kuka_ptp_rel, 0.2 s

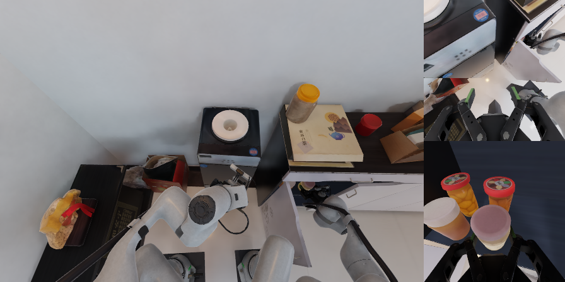R joints 60 -87 -126 -117 12 170 -120, 432 -621 57, 86 16 -48, 18 -98 0, 72. L joints -48 -49 2 -157 7 136 -8, 290 -88 528, 37 -31 -88, -65 -76 0, 86. Camera 75 -20 1305, 51 1 -86, -4 -100 -4

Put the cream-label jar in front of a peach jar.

R: PTP_REL {A1 0.05, A2 0.03, A3 0.01, A4 -0.06, A5 0.10, A6 0.19, A7 0.11}
R: GRIP(85.6)
